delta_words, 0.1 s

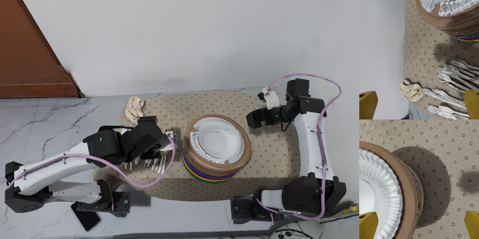R 319 719 441, -35 85 40, 91 19 38, 84. L -62 674 343, 36 67 64, 14 64 -75, 84. Camera 965, 2 86 51, 100 -2 0

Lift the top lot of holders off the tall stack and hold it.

R left 21 down 11 away 7 tipaway 1 ccw 6 tipleft 3 close 1 L right 35 up 1 near 9 tipaway 7 cw 11 tipleft 5 open 1
